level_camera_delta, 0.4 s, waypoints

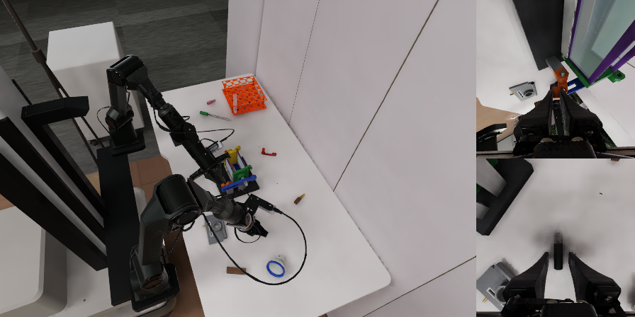R 37 941 450, 18 94 29, 85 0 -53, 36. L -60 858 580, 54 74 -40, 84 -44 33, 13. Camera 959, 0 78 63, 100 0 0

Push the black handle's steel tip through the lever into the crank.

R501499501500500500464 L500500500500500500487
